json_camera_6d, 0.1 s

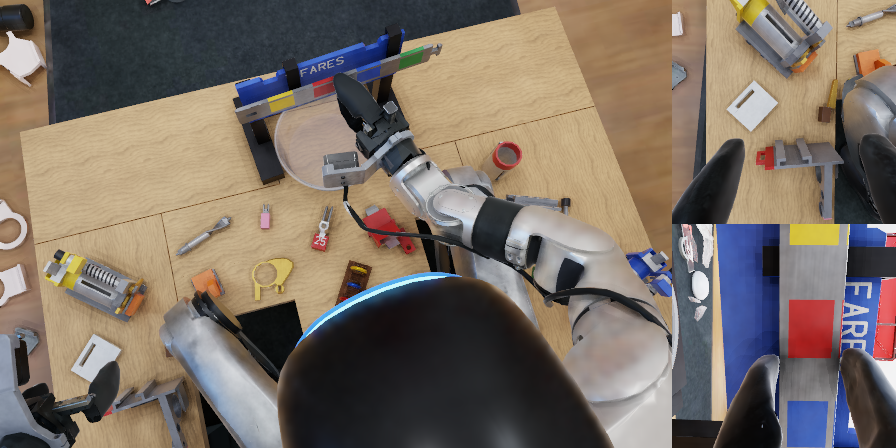R 12 -172 655, -58 -79 21, -1 -25 -97, 34. L -291 178 572, -6 -30 95, 97 -25 -1, 71. Camera 942, 0 -22 -97
{"right": {"position": [0.012, -0.172, 0.655], "rotation": [-0.813, 0.566, -0.135, -0.013, -0.249, -0.968], "gripper": 0.034}, "left": {"position": [-0.291, 0.178, 0.572], "rotation": [-0.240, -0.923, -0.301, 0.969, -0.247, -0.014], "gripper": 0.071}}

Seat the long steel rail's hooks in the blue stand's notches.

{"right": {"position": [0.002, -0.170, 0.653], "rotation": [-0.807, 0.576, -0.130, -0.013, -0.237, -0.971], "gripper": 0.000}, "left": {"position": [-0.291, 0.178, 0.572], "rotation": [-0.239, -0.923, -0.302, 0.969, -0.246, -0.014], "gripper": 0.070}}
